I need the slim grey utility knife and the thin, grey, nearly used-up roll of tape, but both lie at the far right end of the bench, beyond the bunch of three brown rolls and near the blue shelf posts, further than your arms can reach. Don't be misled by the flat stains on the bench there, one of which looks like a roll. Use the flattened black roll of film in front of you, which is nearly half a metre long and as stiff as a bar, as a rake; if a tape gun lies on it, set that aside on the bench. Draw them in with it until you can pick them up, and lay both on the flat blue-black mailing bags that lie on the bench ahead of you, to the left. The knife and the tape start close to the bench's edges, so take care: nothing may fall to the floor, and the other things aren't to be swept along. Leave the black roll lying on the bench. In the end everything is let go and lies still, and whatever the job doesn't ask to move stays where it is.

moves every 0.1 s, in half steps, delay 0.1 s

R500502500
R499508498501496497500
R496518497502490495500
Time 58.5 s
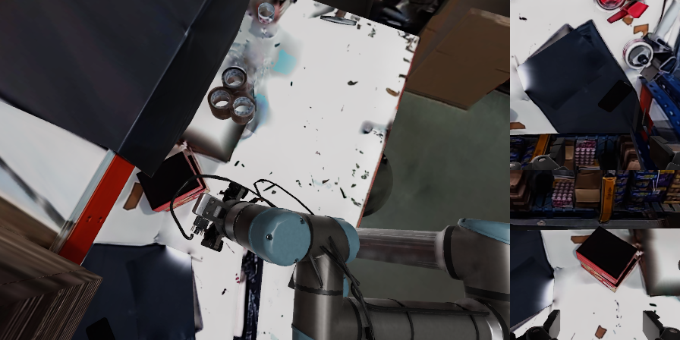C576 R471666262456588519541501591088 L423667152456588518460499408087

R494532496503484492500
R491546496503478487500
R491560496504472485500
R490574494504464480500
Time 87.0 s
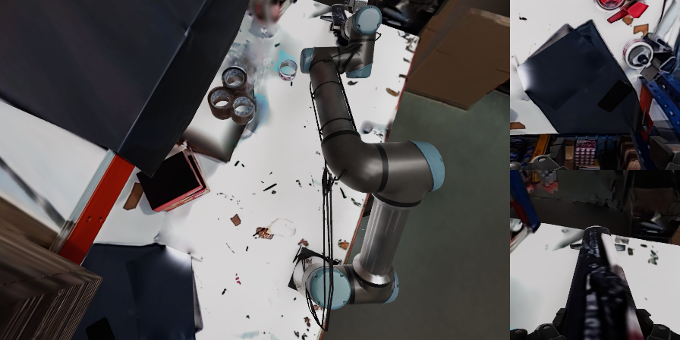C576 R584725440511582557598500481075 L423667152456588518460499408087

R497512477494500501490
R495500467492500502490
R493490459490500503490
R491478455490500503490
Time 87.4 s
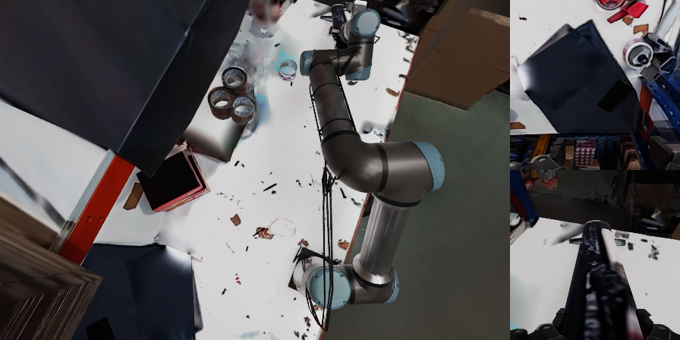C576 R584727438511583555598500481075 L423667152456588518460499408087

R490476454490500503490
R490476454490500503490
R490478458490500503490
R490478458490500503490
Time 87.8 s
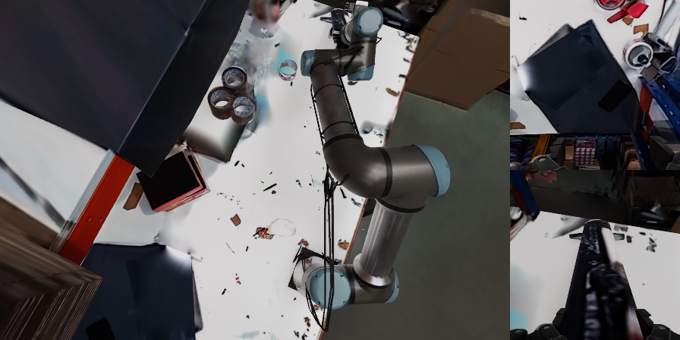C576 R583725433510585552598500481075 L423667152456588518460499408087

R490478458490500503490
R489478456490500503490
R488478454492500502490
R489478452492500502490
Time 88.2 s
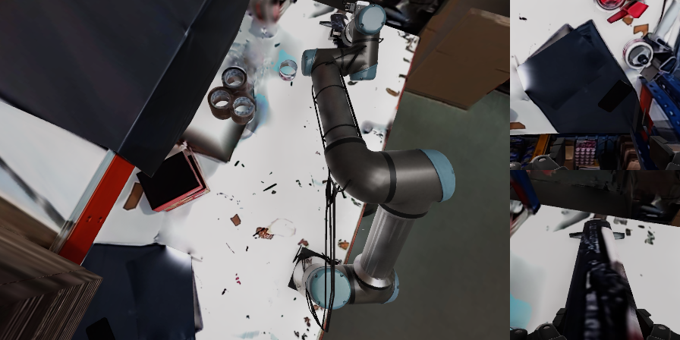C576 R582722428509587548598500481075 L423667152456588518460499408087

R489478452492500502490
R489478452490500503490
R490480458492500502490
R490480458492500502490
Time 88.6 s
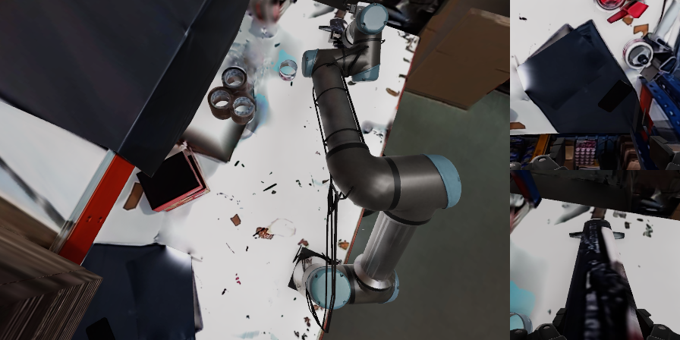C576 R581720423509589545598500481075 L423667152456588518460499408087

R489482456492500502490
R488480454492500502490
R490480454492500502490
R489480452492500502490
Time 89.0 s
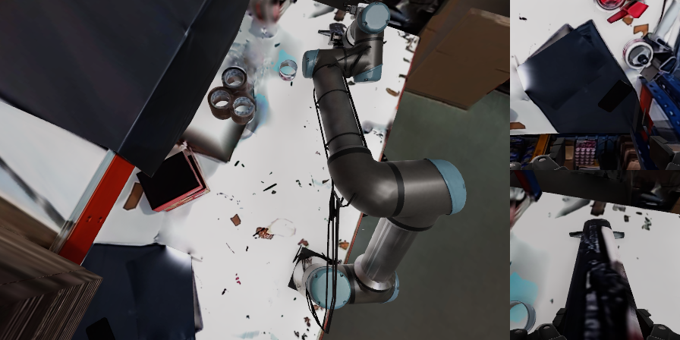C576 R580718418508590542598500481075 L423667152456588518460499408087

R489480452490498503490
R489480452490498503490
R489482456492498502490
R489482456492500502490
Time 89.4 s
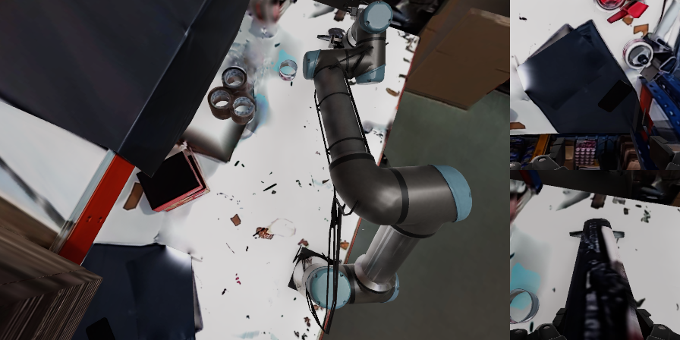C576 R579716413508592539598500481075 L423667152456588518460499408087

R489484456494500501490
R490484454494500501490
R489484452494500501490
R488484450492500502490
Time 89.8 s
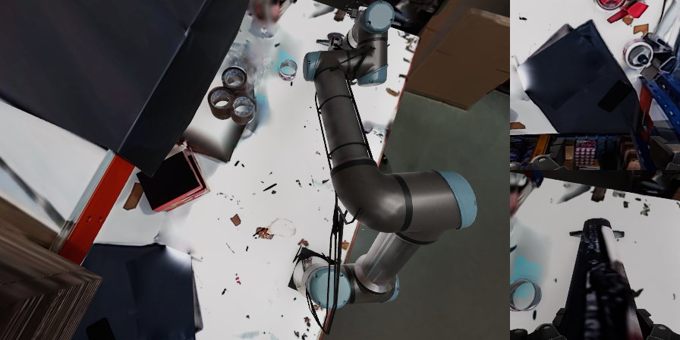C576 R578714408507593536598500481075 L423667152456588518460499408087

R488482450492500502490
R488482450492500502490
R491484455494500501490
R491486455494500501490
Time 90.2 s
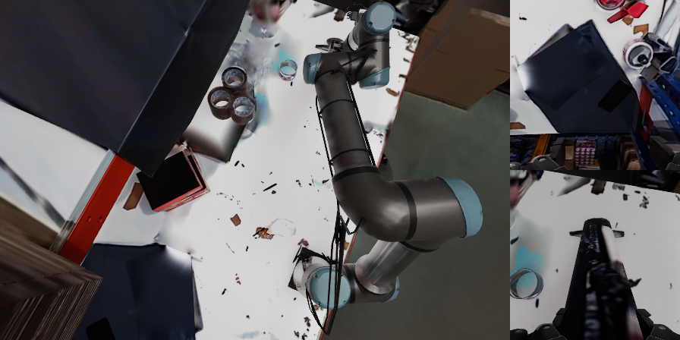C576 R577712402507594533598500481075 L423667152456588518460499408087

R491488455
R489488452495500503490
R488488450495500503490
R488488450495500503490
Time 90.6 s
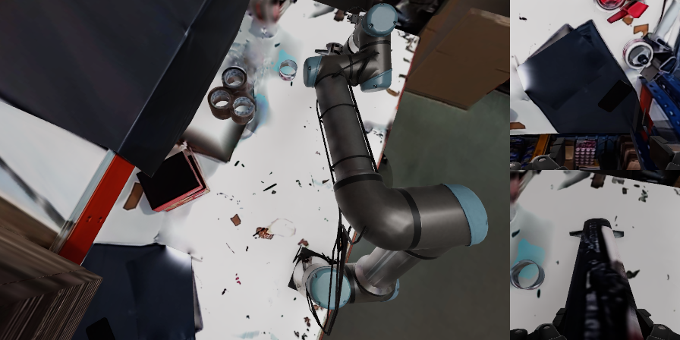C576 R576710397507595531598499481075 L423667152456588518460499408087

R490488449494500501490
R490488449494500501490
R490490454
R490490454
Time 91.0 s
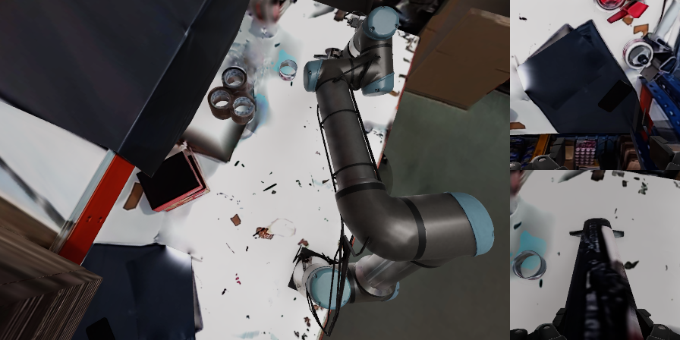C576 R575709392506595529598500481075 L423667152456588518460499408087

R490492454496500502490
R489492452
R488492450496500502490
R488492450495500503490
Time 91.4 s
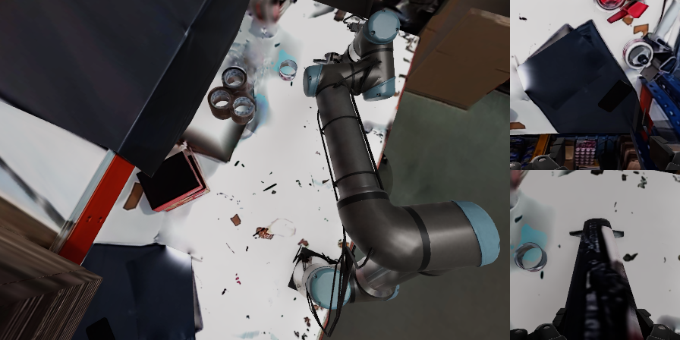C576 R574708386506596528598500481075 L423667152456588518460499408087

R489492447
R489492447
R490494454496500500490
R490494454
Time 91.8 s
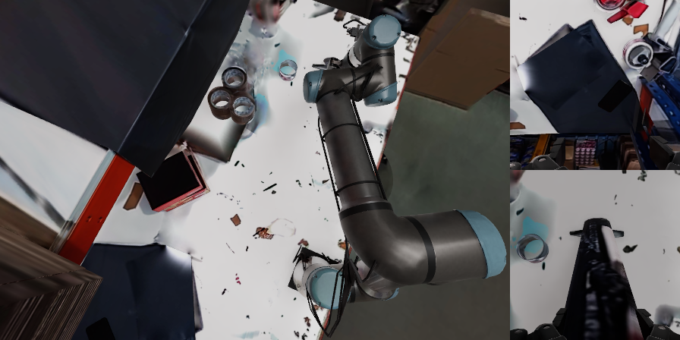C576 R573707381505596526598500481075 L423667152456588518460499408087

R490494454
R491496451
R491496451498500501490
R492496453
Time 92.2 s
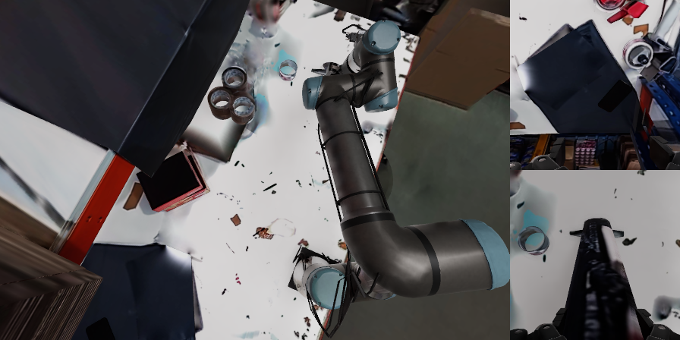C576 R572707375505597525598500481075 L423667152456588518460499408087

R491496455
R491498460
R490498462498498501490
R492498466
